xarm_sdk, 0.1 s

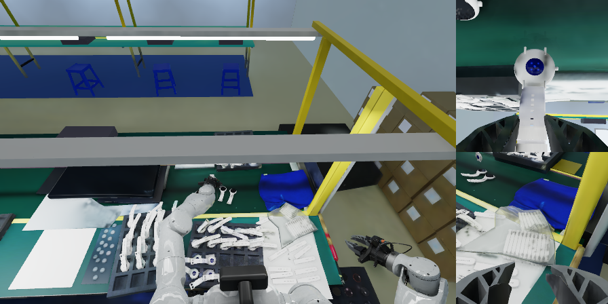R 257 -511 273, 72 39 -57, 49 -87 3, 32. L 748 115 106, 87 -9 -48, 9 100 -3, 19. Camera -82 51 1178, 71 -3 -71, -3 -100 1
right.set_servo_cartesian([256.8, -511.3, 273.1, 176.8, -55.0, 32.0])
right.set_gripper_position(345)
left.set_servo_cartesian([748.5, 114.9, 106.3, -176.7, 61.4, 177.7])
left.set_gripper_position(205)

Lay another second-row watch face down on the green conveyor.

right.set_gripper_position(342)
left.set_servo_cartesian([750.5, 112.0, 103.4, -180.0, 61.7, 173.2])
left.set_gripper_position(0)
